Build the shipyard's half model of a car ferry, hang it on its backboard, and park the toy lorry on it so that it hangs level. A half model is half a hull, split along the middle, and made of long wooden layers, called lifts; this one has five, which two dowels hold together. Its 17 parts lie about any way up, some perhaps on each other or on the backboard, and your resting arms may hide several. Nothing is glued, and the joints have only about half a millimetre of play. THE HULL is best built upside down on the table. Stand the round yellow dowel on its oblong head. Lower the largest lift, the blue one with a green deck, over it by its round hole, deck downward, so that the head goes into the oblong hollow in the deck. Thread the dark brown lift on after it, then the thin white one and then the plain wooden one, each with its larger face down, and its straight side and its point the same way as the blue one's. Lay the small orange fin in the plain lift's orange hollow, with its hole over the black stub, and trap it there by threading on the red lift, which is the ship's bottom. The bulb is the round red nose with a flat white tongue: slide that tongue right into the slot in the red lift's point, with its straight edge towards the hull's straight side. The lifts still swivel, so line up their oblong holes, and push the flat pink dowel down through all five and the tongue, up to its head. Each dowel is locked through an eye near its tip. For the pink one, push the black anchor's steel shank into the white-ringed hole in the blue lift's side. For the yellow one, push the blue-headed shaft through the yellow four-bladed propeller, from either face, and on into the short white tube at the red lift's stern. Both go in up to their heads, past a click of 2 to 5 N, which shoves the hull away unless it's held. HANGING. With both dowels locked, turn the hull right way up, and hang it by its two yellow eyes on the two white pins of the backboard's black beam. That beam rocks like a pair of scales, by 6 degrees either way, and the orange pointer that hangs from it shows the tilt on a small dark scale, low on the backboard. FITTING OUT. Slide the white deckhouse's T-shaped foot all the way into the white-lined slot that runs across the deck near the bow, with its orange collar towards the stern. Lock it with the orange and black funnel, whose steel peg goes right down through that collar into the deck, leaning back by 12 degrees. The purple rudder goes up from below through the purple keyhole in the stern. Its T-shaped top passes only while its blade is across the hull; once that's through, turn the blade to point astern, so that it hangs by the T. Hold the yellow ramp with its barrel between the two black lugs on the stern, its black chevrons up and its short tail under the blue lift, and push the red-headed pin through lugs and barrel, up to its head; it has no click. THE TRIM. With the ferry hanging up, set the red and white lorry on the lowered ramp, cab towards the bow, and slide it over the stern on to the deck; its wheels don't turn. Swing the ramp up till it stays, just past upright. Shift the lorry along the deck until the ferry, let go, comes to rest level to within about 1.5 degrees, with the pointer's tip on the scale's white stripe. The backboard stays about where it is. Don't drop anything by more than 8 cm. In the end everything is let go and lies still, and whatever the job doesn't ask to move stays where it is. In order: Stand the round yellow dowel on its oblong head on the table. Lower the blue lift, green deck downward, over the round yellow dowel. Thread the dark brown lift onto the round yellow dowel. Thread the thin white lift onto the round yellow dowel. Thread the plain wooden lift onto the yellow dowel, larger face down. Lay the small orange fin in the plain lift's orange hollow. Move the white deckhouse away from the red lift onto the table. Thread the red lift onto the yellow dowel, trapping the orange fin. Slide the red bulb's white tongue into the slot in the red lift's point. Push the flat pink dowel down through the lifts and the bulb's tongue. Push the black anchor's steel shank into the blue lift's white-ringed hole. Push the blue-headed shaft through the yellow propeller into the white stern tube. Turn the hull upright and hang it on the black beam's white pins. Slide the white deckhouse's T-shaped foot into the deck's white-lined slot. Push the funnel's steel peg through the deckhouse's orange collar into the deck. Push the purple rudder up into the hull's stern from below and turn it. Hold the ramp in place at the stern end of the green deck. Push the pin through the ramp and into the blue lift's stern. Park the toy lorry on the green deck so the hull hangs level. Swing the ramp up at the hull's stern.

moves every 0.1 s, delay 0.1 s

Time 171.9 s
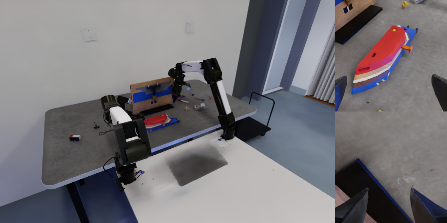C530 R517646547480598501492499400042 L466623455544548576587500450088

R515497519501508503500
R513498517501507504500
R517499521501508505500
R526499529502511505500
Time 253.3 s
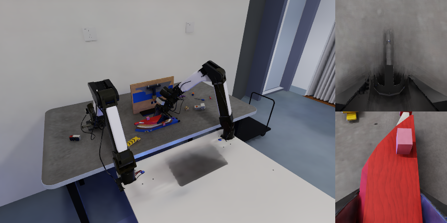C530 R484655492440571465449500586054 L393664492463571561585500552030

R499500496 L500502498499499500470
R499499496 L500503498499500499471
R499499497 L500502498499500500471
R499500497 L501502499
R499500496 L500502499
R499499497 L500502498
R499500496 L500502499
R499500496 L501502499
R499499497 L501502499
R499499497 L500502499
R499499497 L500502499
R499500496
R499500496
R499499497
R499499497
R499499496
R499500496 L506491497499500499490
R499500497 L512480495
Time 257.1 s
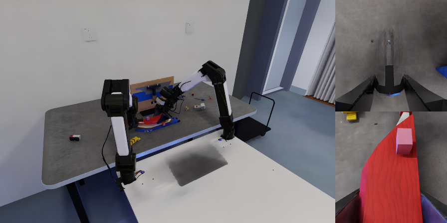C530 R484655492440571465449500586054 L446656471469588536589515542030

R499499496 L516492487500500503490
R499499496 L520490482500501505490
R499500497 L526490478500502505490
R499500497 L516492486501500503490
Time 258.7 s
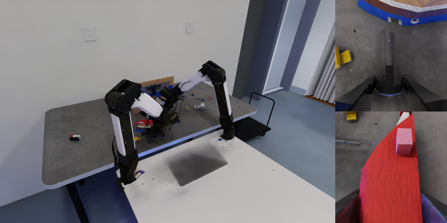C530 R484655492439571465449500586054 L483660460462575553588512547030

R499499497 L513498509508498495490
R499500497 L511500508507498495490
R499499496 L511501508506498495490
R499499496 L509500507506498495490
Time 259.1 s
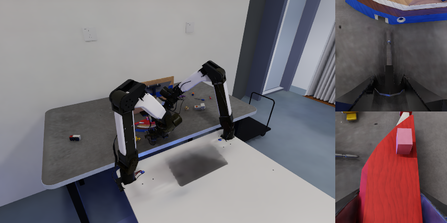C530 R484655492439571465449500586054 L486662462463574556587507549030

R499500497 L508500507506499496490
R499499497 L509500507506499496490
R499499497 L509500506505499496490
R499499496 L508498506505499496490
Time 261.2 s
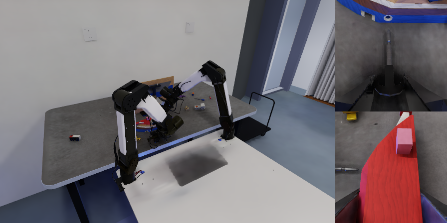C530 R484655492439571465449500586054 L490663463469570564587494549030

R499500497 L498497503506499499490
R499499497 L499497503503499500490
R499499496 L498498501
R499500497 L498498501
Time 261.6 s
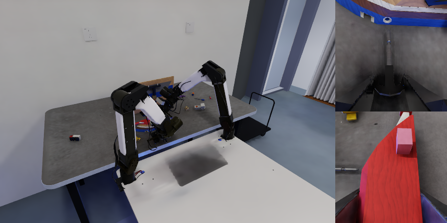C530 R484655492439571465449500586054 L490663464470568567586490550030

R499500497 L498499501
R499499496 L498499501
R499499497 L499499501
R499500497
R499500497
R499499496
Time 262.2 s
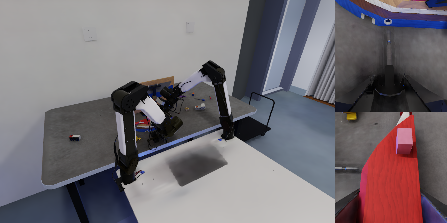C530 R484655492439571465449500586054 L489663464469567567586490550030

R499499496
R499500497
R499500497
R499499496 L498500503
R499499497 L496500505
R499500497 L497500505
R499500496 L499501503
R499499497 L500501502
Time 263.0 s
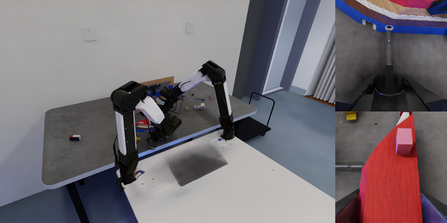C530 R484655492439571465449500586054 L488662466468567567586490550030

R499499497 L500502501
R499499497 L500502501
R499500497 L501502501
R499500497 L501502501
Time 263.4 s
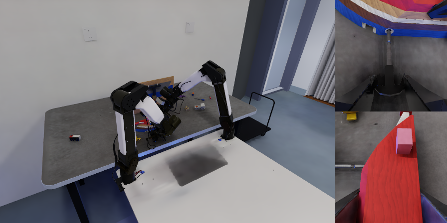C530 R484655492439571465449500586054 L487662467468566568586490550030

R499499497 L500502502
R499499497 L500502503
R499500496 L500502503
R499500496 L499501504
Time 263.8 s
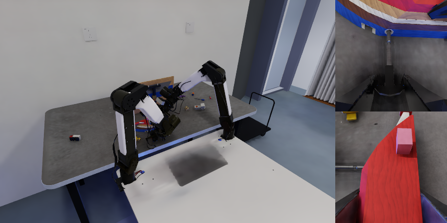C530 R484655492439571465449500586054 L487663467468567567586490550030

R499499497 L499501504
R499500497 L500501503
R499500497
R499499497
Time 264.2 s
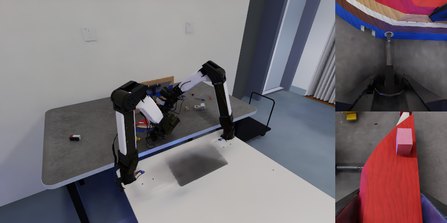C530 R484655492439571465449500586054 L487663468468567567586490550030

R499499497
R499500496
R499500496
R499499497
R499499497
R499499496
R499500496
R499500497
R499499497
R499499496
R499500497 L498500503500501500504
R499499497 L496500507
R499499497 L495500509
R499500497 L495500509
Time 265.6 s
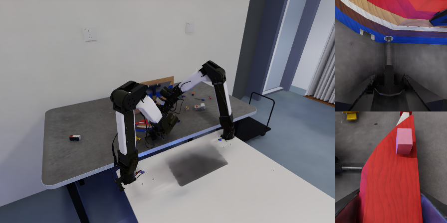C530 R484655492439571465449500586054 L485663471469567567586490550030

R499499497 L496500509
R499499497 L496500509
R499500496 L495500509
R499499496 L496500509
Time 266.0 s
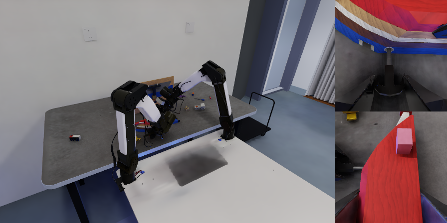C530 R484655492439571465449500586054 L483663474469567567586490549030

R499499497 L498500506
R499500497 L498500506
R499500496 L498500507
R499499497 L498500507
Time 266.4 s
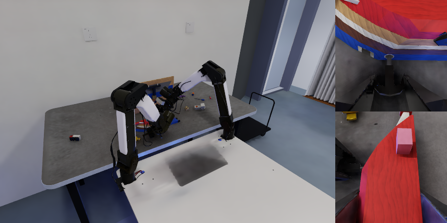C530 R484655492439571465449500586054 L482663476469567567587491549030

R499499497 L499500506
R499500497 L499500506
R499500497 L499500506
R499499497 L498500506
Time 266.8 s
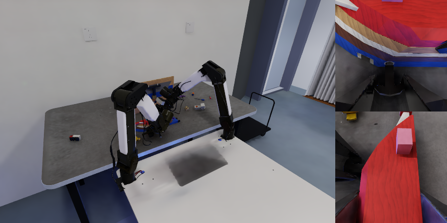C530 R484655492439571465449500586054 L481663477469567567587491549030

R499499497 L500500504
R499499497 L501500503
R499500497 L500500503
R499500496 L500500503
R499499496 L501500503
R499499497 L501500503
R499500497 L501500503
R499499496 L500500503
R499499497 L500500503
R499499497 L501500503
R499499497 L501500503
R499500496 L501500503
R499500497 L501500503
R499499497500498501519 L500500503501500499514
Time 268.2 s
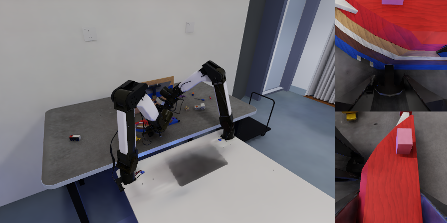C530 R484655492439571465449500586054 L481663478469567567587491549030

R499499496500498501519 L500500503501500499513
R499499496499498501515 L500500502501499499508
R498492499498499503500
R498492498498499503500
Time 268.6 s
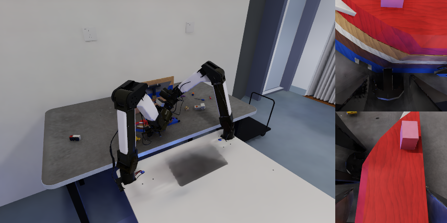C530 R485657491441573465449500586071 L481663479470567568586490549042

R498493498498499503500
R498494499
R499497500
hold
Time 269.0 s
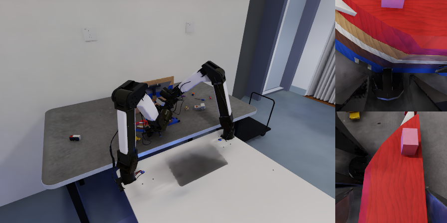C530 R484656491440571463448500585071 L481663479470567568586489549042

hold
hold
hold
R507492505 L504492492
R514484509 L508484484
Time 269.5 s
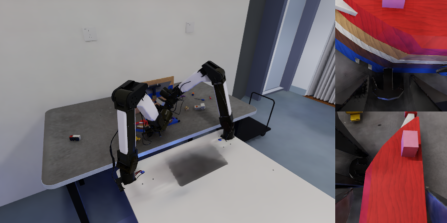C530 R485655491439571463448500585071 L481662478469567568586490549042

R520482514500500499462 L515477489500502501508
R523485516499500499462 L520474498500504502508
R518490512498500499476 L517481501500504501500
R521496517497502500490 L517485509501504501500
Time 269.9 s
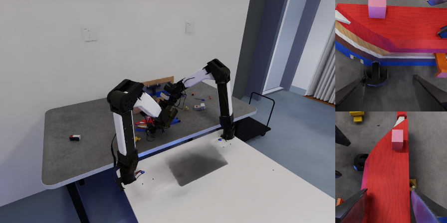C530 R492648497438570464449500586035 L489653476472566570589489545050

R524496519496502502500 L520486517501505502500
R528495524495503503500 L525483523502507502500
R519497515496501502500 L517489515501505502500
R519497513496502503500 L517493517500505502500
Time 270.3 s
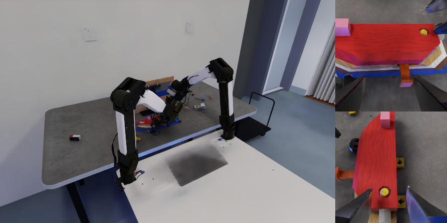C530 R500646506435566463453503588034 L496648483476564573591490540050

R524495517496503505500 L521494523500505502500
R529494523495505505500 L526491528501506501500
R519495513496502504500 L518495519501505501500
R518496514497503504500 L518497519501505501500
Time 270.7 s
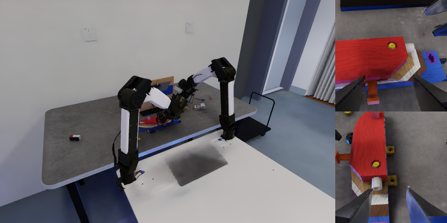C530 R509644513428560464458505591034 L504646491478562575593491535050

R520496521497506504500 L522498525501505501500
R524497528497508504500 L526497531502506501500
R516499517498505503500 L518498521501504500500
R513502518499505502500 L517500521501504500500
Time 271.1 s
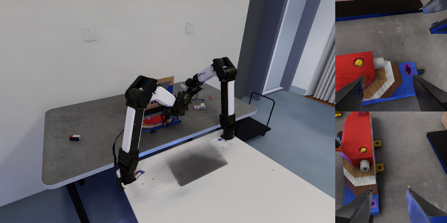C530 R516643522422555469466504594034 L511645500480561577595493530050

R514504525499507501500 L521502526501505501500
R517505533499509500500 L525504531501506501500
R511503522499506500500 L518502521501505501500
R512504521500506500500 L517502522502505501500
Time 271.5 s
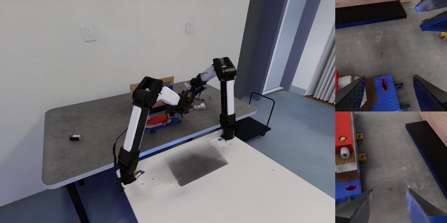C530 R522644533419554477475504597034 L519646509483559579597494525050

R515506526500508500500 L521504527502505501500
R520507532500510499500 L524507532502506501500
R513505521499506499500 L517505521501505501500
R514505520499506499500 L517506521502505501500
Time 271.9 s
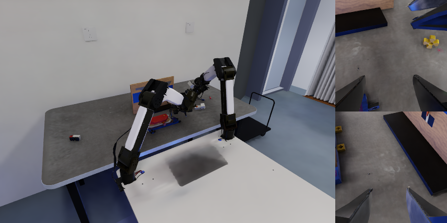C530 R527645542417554486485503599034 L526648518486557581598496520050

R519507524499508499500 L520508527503506501500
R525508530499510499500 L523512531503506502500
R516506520499506499500 L516509521502505501500
R516506518499506499500 L516509521502505501500
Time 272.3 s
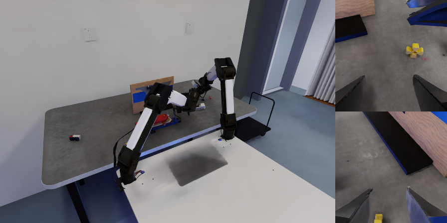C530 R535647552416554494495503600034 L532651527489554583599498515050

R521507521500508499500 L519512527503506502500
R528509527500510499500 L521517530503507503500
R519507519499506499500 L514514519502506502500
R519507516499506499500 L507506509501503501500
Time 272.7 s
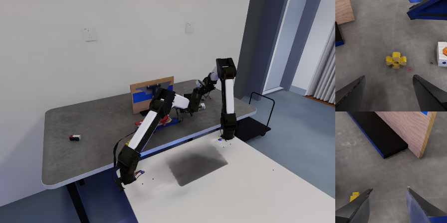C530 R543649560416555503505501600034 L538656536492551586600501509050

R524508518499507499500 L504499504
R530509523499509499500 L502500503
R520507516499506499500 L501503501
R520507514499506499500 L501503501
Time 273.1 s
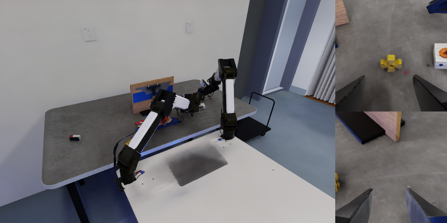C530 R552651568417555511514501599034 L539655537492550586600500509050

R526509516499508499500 L501503501
R534510520499510499500 L501502501
R523508513499507499500
R522508511499506499500
